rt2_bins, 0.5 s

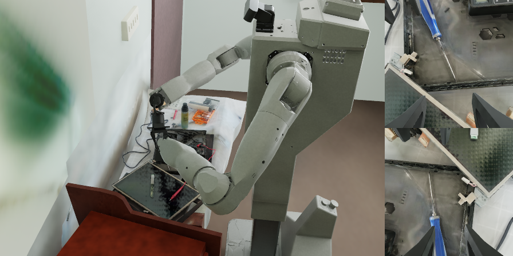R 514 -52 101, -15 57 -80, 97 24 -1, 32. L 457 55 102, 13 -54 -83, -99 -2 -14, 48. Camera 147 1574 1339, 11 -82 -56, -99 -13 0

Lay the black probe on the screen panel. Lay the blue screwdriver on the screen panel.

0 129 81 126 139 129 131 161 144 93 127 120 120 158 118
